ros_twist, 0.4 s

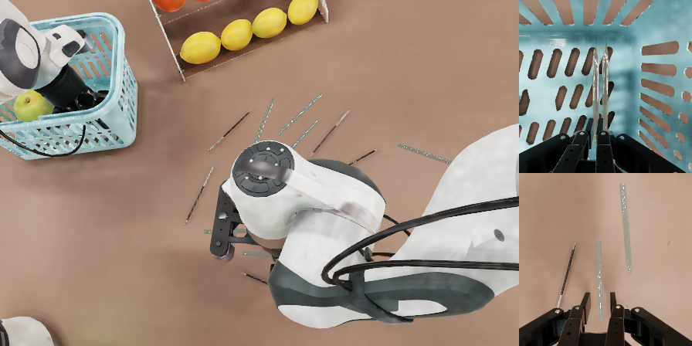R 211 69 33, 0 0 -100, 100 -3 0, 28. L 459 464 33, -7 -21 -98, 10 -97 20, 10. Camera 7 -2 851, 39 14 -91, 8 -99 -12

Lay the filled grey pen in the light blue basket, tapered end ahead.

right_twist: {linear: {x: 0.000, y: 0.000, z: 0.000}, angular: {x: 0.00, y: 0.00, z: 0.00}}
right_gripper: {position: 0.029}
left_twist: {linear: {x: 0.000, y: 0.000, z: -0.001}, angular: {x: 0.00, y: 0.00, z: 0.00}}
left_gripper: {position: 0.002}
